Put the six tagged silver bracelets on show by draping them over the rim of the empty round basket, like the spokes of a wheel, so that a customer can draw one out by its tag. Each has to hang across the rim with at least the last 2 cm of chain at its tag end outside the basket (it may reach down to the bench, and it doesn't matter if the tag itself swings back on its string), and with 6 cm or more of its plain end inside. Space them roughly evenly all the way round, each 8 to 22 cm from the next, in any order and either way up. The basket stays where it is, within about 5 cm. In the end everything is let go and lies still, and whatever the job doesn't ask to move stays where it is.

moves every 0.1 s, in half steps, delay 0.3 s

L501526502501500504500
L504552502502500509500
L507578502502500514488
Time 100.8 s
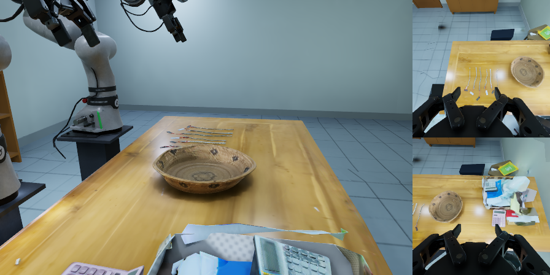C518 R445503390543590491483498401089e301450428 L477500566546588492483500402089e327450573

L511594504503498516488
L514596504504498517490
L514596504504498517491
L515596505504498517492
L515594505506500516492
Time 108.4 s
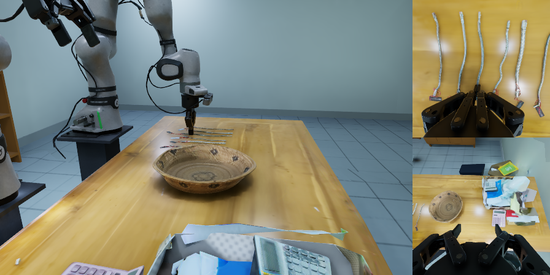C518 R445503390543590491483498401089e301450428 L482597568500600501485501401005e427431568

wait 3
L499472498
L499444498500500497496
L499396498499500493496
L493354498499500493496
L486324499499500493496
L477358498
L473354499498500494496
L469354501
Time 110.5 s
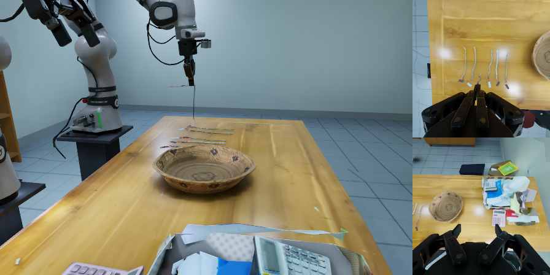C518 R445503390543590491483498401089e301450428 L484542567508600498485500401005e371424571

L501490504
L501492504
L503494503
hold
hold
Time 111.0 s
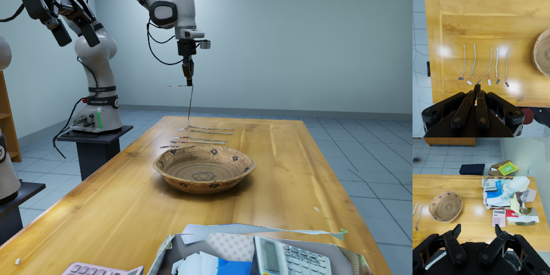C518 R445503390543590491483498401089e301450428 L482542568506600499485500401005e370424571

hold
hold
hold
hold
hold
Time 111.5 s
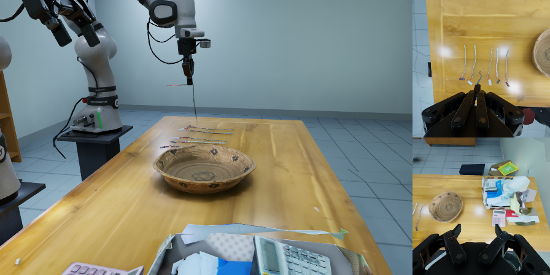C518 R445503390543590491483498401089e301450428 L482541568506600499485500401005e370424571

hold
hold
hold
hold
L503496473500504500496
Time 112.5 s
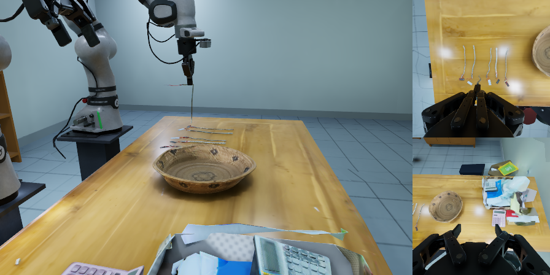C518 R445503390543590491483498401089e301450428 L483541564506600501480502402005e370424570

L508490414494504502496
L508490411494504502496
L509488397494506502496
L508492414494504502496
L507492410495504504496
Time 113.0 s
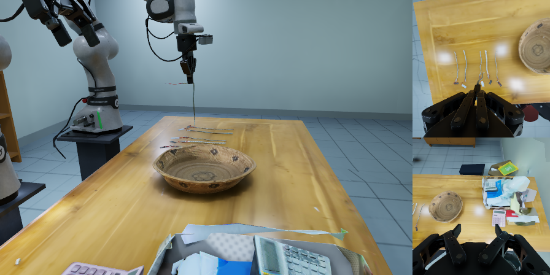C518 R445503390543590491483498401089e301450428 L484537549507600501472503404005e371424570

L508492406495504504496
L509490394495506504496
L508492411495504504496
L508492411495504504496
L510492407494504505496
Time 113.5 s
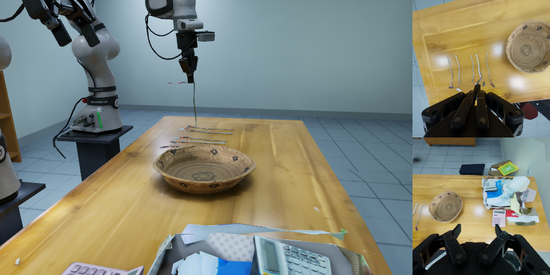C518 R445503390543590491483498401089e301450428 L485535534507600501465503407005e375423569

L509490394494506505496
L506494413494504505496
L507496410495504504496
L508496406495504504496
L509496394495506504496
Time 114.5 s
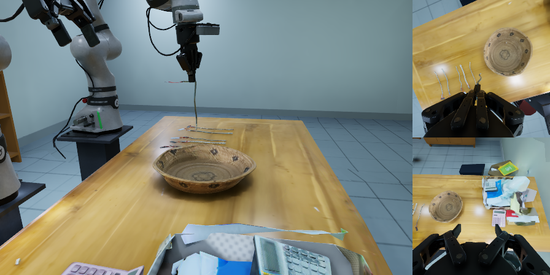C518 R445503390543590491483498401089e301450428 L488531506507600499451503413005e386422564

L509512413498504504496
L513520412500506503496
L514526403500510503496
L513524420498506501496
L513538420498506501496
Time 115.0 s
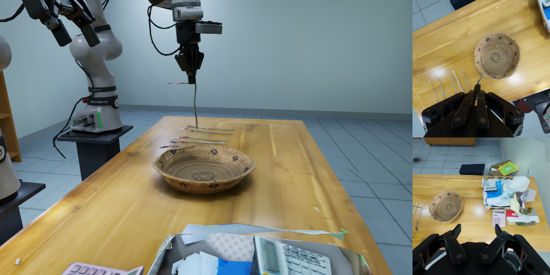C518 R445503390543590491483498401089e301450428 L488531491506600497445501416005e394423560

L516548420500508500496
L516560412499510498496
L516550423496506498496
L514564427496506498496
L513574433496508498496
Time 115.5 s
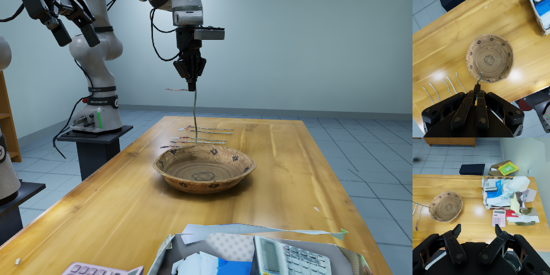C518 R445503390543590491483498401089e301450428 L489536479504600499438502421005e403424555

L510578436496508498496
L492586454496510498496
L476588473495510497496
L477570486495508497496
L464560513495506497496
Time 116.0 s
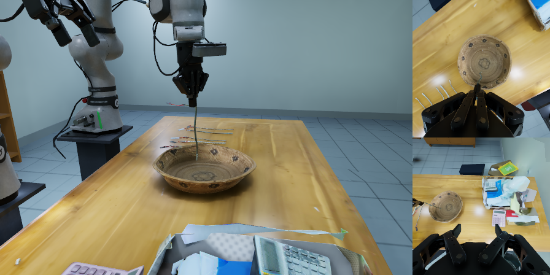C518 R445503390543590491483498401089e301450428 L489547470503600498432501427005e412428551

L454552535496506495496
L442552553496508495496
L453536546495508494496
L451532553495506494496
L449532557495504494496
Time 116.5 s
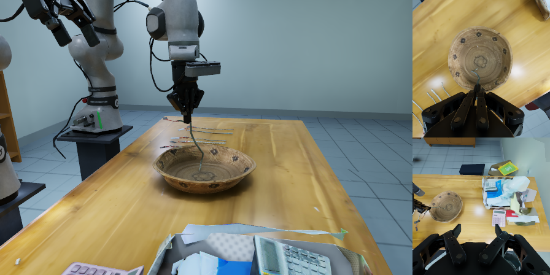C518 R445503390543590491483498401089e301450428 L483559472502600498429500430005e415429549

L443536563493504495496
L440544565493504495496
L438550566493502495496
L445546561492500494496
L449550554492500494496
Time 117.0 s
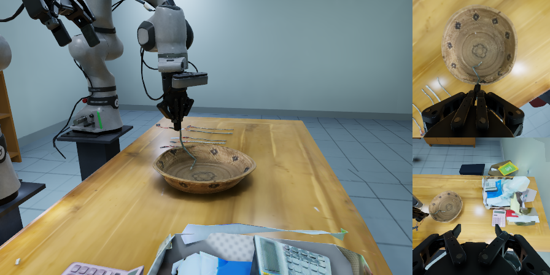C518 R445503390543590491483498401089e301450428 L474567481503600498426501433005e411427551

L457550548493500495496
L464548541493500495496
L478536530493500495496
L487534522493498495496
L492534515495498497496
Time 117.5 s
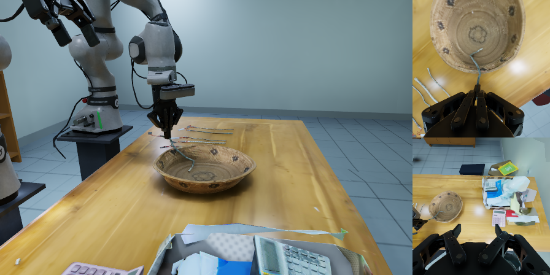C518 R445503390543590491483498401089e301450428 L465577491503600497425500433005e410426552

L494536511
L494534508496498495496
L493532504495496497496
L490530501495494497496
L490524498496494498496
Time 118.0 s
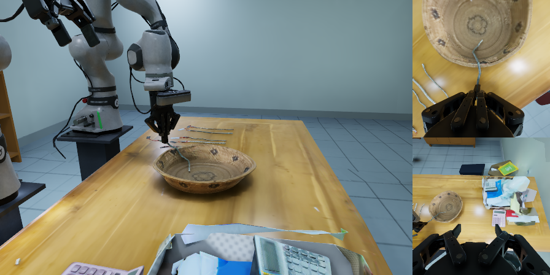C518 R445503390543590491483498401089e301450428 L464582494504600496424501435005e412427551

L489524496496494498529
L490522495496496498529
L492518494495496497526
L493514492495494497517
L493510492495494497508
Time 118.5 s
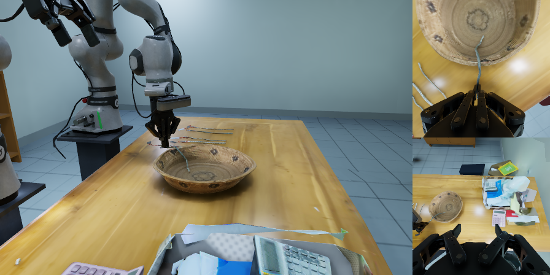C518 R445503390543590491483498401089e301450428 L463586495504600497424501435017e415429550

L493506492495494497500
L493506492495496497500
L493506492495496497500
L493506495
L493504498
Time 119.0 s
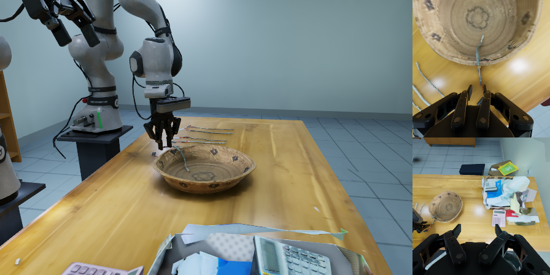C518 R445503390543590491483498401089e301450428 L463587495505600496425501434034e417429550

hold
hold
hold
hold
hold
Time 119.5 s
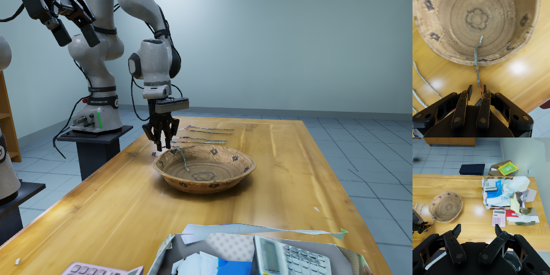C518 R445503390543590491483498401089e301450428 L462588494505600494426500433034e416429549

L504472510500498500500
L504446517
L511420543501492502500
L514400575504490502500
L515414600507488502500
L513434613505488503500
L508458610507488505500
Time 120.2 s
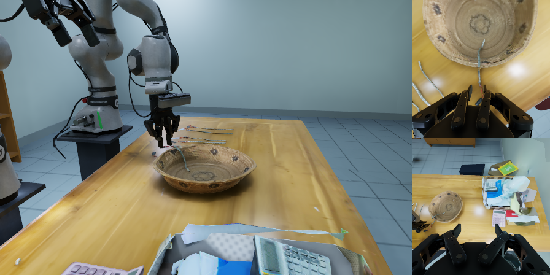C518 R445503390543590491483498401089e301450428 L465581496505600493429499429034e411427552

L508478610505486506500
L508490607504486507500
L509498606502484509500
L511500604502484509500
L511500604502484509500
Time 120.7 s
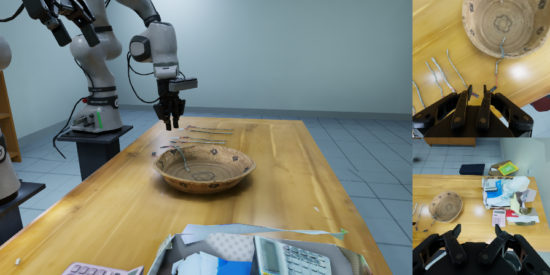C518 R445503390543590491483498401089e301450428 L469574515506600496438501422034e399423559

L511500601502484509500
L511508601502486509500
L511516599504486507500
L511524596504488507500
L512538587504490507500
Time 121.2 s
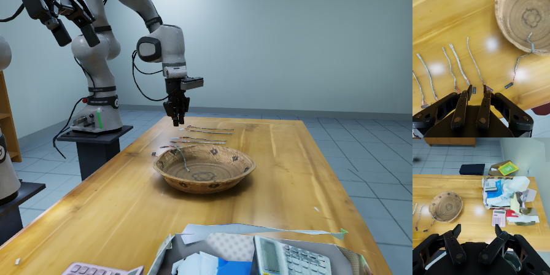C518 R445503390543590491483498401089e301450428 L473575533504600498449500414034e400423562

L513548576502490506500
L514552562501492504500
L512552550501494504500
L510540533
L512534524
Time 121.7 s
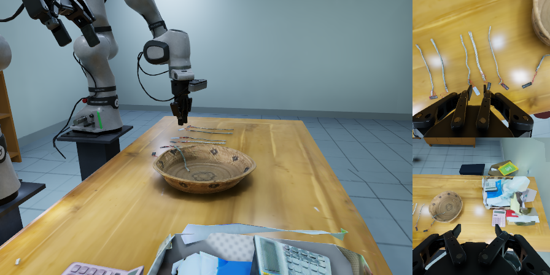C518 R445503390543590491483498401089e301450428 L476581549502600500458501409034e405424564

L516528518500496503500
L516526515
L516524515
L515524514
L513524515500496503500
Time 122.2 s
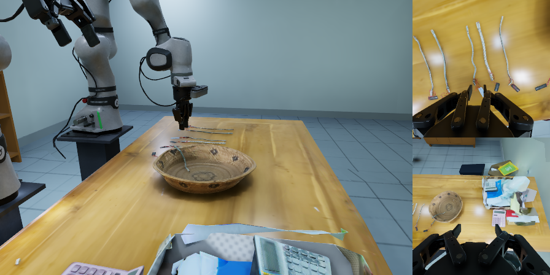C518 R445503390543590491483498401089e301450428 L476586554501600501460501408034e413426566

L513522515
L513520512
L513516509
L512510505
L511508504
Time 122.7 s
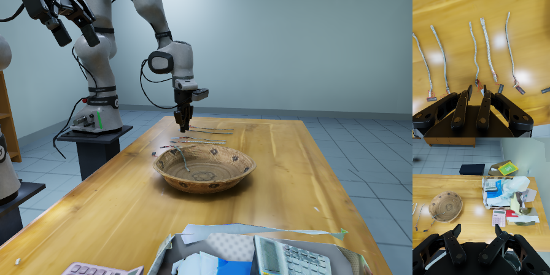C518 R445503390543590491483498401089e301450428 L476590556500600501461501408034e417427566

L511504504
L510504505
L508504503
L504504502
hold
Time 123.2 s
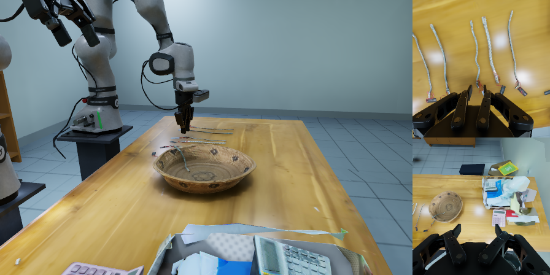C518 R445503390543590491483498401089e301450428 L477591557500600501462501408034e419428566

hold
hold
hold
hold
hold
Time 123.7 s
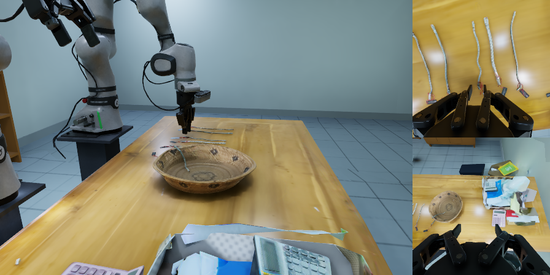C518 R445503390543590491483498401089e301450428 L478591557500600500462500407034e420428566

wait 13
L501502502500496500495
L501508502500490500495
L500512503499484498500
L501518504499480498500
L500522503499484498500
L501524502499486498500
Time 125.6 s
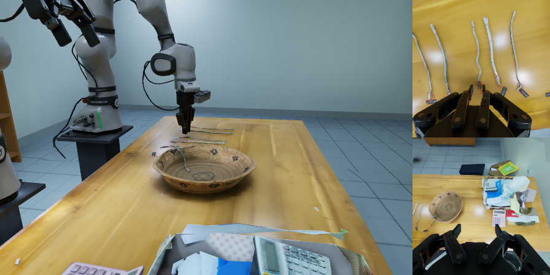C518 R445503390543590491483498401089e301450428 L478591557500600500463500407029e420428567

L503526497499490498500
L505526496500492497500
L509526495499492496500
L510526494499494496500
L512526492499494496500
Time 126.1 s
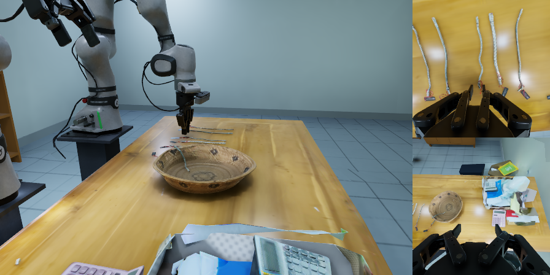C518 R445503390543590491483498401089e301450428 L477593558498600501468500405029e421429567

L512526492499496496500
L512526492499496496500
L512526492499496496500
L512526492499496496500
L513526494500496494500
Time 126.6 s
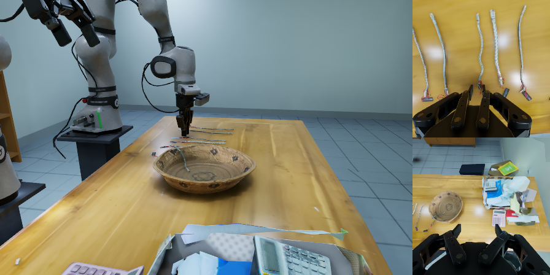C518 R445503390543590491483498401089e301450428 L476595558498600500468500405029e423430567

L512526495500496494500
L510526494500496494500
L510526494499496496500
L512526492499496496500
L513528494499496496500
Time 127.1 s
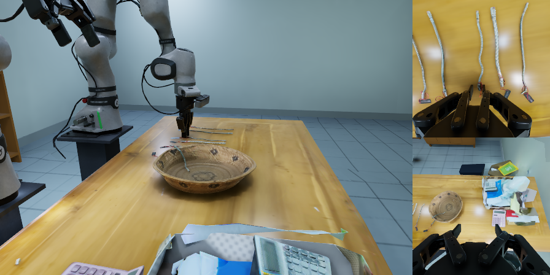C518 R445503390543590491483498401089e301450428 L476596558499600500468500405029e425431566

L500500500500500500500
hold
hold
hold
L500500500500500500472
L500500500500500500472
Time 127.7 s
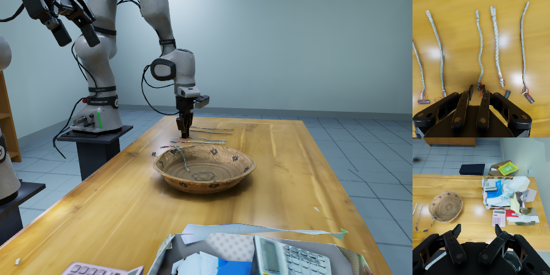C518 R445503390543590491483498401089e301450428 L476597558499600500468500405029e426431566

L500500500500500500475
L499502498500500500485
L499502498500500500494
hold
hold
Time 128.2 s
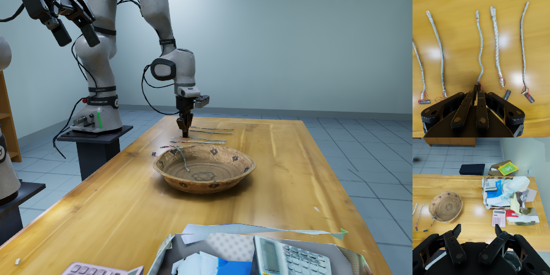C518 R445503390543590491483498401089e301450428 L477597559499600500468500405004e426431567

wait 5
L500474500501498504496
L500446500504498507496
L500398500503498513496
L506356500506498516496
L506328498505498515496
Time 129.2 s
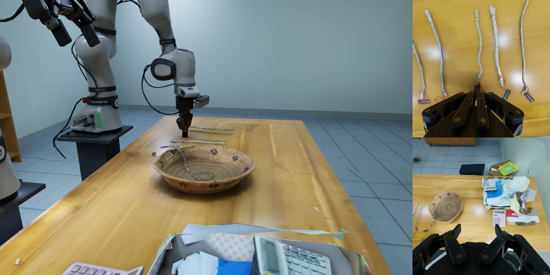C518 R445503390543590491483498401089e301450428 L475596558496600501468500405004e422429567

L505316496503502513496
L500316494499502508496
L498322491495504504496
L497328487493504501496
L497330484492506499496
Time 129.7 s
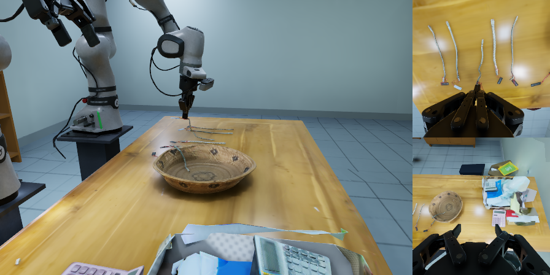C518 R445503390543590491483498401089e301450428 L476569560485599507470502405004e401423566

L497380481490506498496
L499428480490506498496
L497472479489506499496
L499496477489506502496
L499502477490506504496
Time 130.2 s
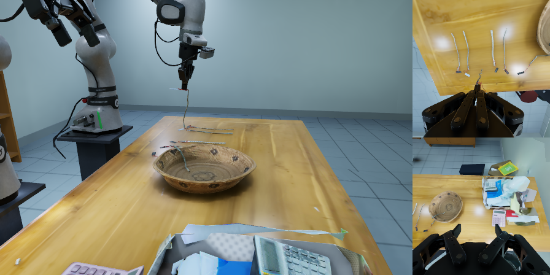C518 R445503390543590491483498401089e301450428 L476542561486599509471504404004e380422567

L499502477490506504496
L501502480491506502496
L502502487493504501496
L505500493
L504500499
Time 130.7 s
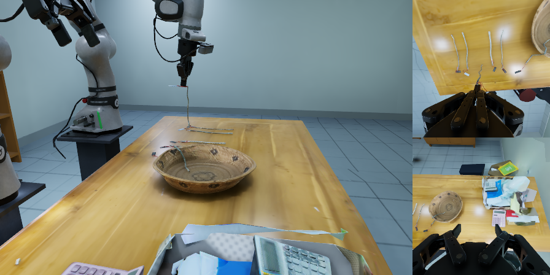C518 R445503390543590491483498401089e301450428 L476542559486599506469501405004e377423567

L506498500
L506498500
L506498500
L504500499
hold
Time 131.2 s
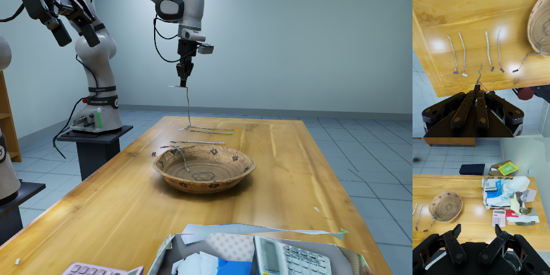C518 R445503390543590491483498401089e301450428 L476542558485599504468499405004e378423567

hold
hold
hold
L505494475502496499496
L507490447502494499496
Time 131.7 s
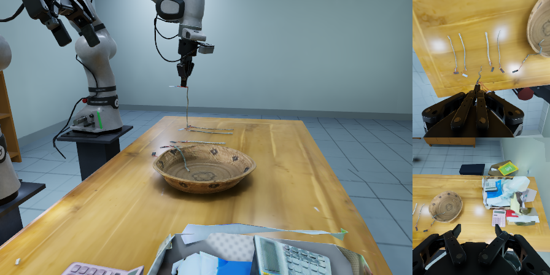C518 R445503390543590491483498401089e301450428 L476542558485599504468499405004e378422567

L510484420502490499496
L511482406503488500496
L510482404504486502496
L508482406504484502496
L508482406504482502496
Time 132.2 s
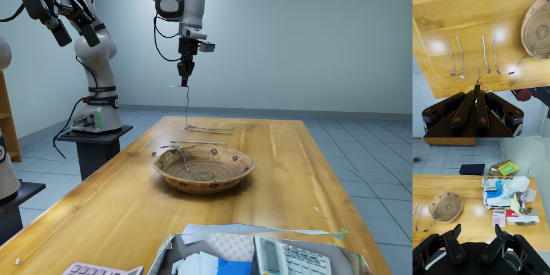C518 R445503390543590491483498401089e301450428 L478540549487599503470499405004e379422567

L508482406504482502496
L503486434503486503496
L503486434504486505496
L504484431504484505496
L507482417503484503496
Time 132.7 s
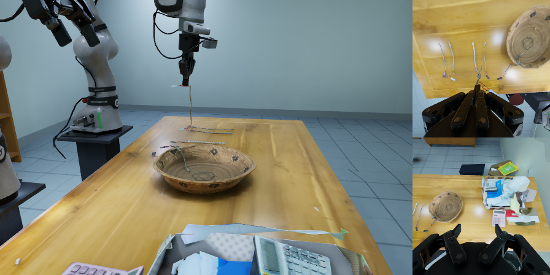C518 R445503390543590491483498401089e301450428 L480537531488599502476499403004e383422565

L505486435503486503496
L505488432503486503496
L504488428504484505496
L506484415504484502496
L503488434504486502496
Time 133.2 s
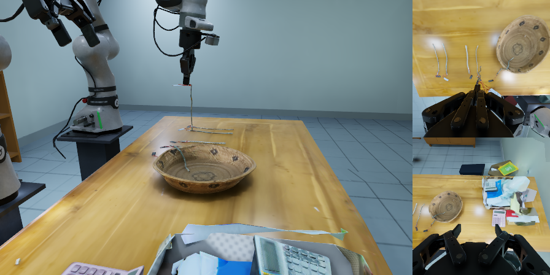C518 R445503390543590491483498401089e301450428 L481534518487599501481499402004e388422563

L505490429504486502496
L507490428504486505496
L510490417504484505496
L509492437504486505496
L509496434504486502496
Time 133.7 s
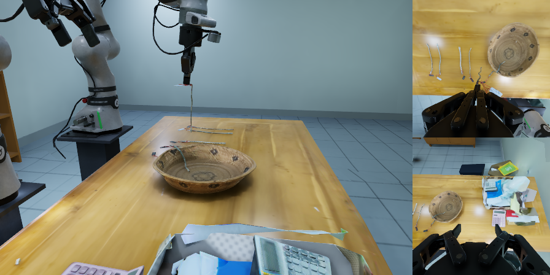C518 R445503390543590491483498401089e301450428 L483532505488599501487499401004e394422560

L511498430504486502496
L512498416506484500496
L512498437506488500496
L513508436508488501496
L516518436508486501496
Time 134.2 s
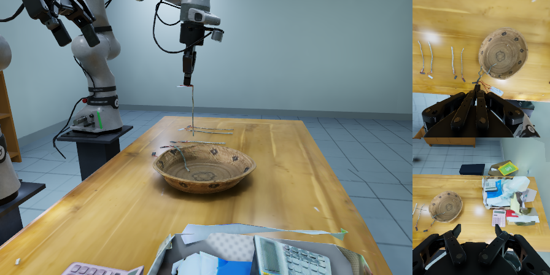C518 R445503390543590491483498401089e301450428 L484531490486599498493497400004e401424557

L518524423508484501496
L519538418507484499496
L520548416506482498496
L523558417506482498496
L521566421505482496496
